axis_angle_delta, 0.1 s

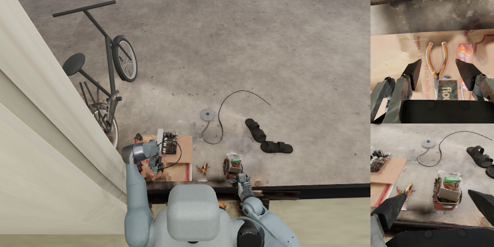R 383 -282 283, 82 9 -57, 12 -99 1, 101. L 484 247 66, -16 -4 -99, 4 100 -5, 59. Camera -102 11 1548, 57 2 -82, 0 -100 -2

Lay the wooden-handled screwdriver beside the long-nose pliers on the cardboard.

right position: 0.0 0.0 0.0
left position: -0.2 -0.5 1.1; rotation: -1.00 0.05 0.02 0.6; gripper: 6.0
